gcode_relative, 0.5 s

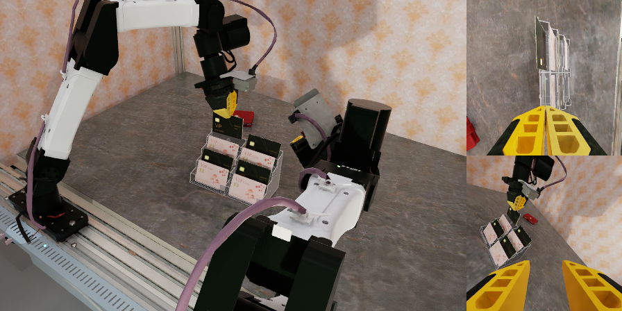R 277 -173 240, 70 68 -22, 68 -55 48, 40. L 374 88 158, -11 -40 -91, -99 -6 14, 0. Camera -310 -408 617, 68 47 -57, 58 -82 0

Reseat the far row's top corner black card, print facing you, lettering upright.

T1 G91 G1 X0.0 Y0.0 Z0.0 A0.0 B0.0 C0.0 S40.0
T2 G91 G1 X-5.1 Y-1.4 Z-17.1 A0.8 B2.6 C0.3 S0.0
